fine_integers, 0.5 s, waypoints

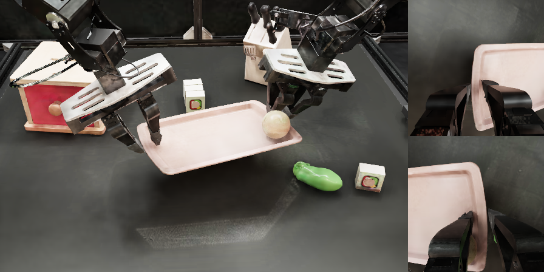R -23 -113 86, 21 39 -90, 30 -90 -32, 17. L -92 88 94, 14 -31 -94, 34 -88 34, 15. Camera -596 29 481, 80 -4 -60, -5 -100 0
-2260,-11251,8637,-27261,-3691,-3764,1747,-9214,8830,9411,27563,5213,1147,1536

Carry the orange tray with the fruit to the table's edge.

-12225,-3956,9361,-27263,-2740,-4058,0,-18137,16058,9697,27685,4141,905,0
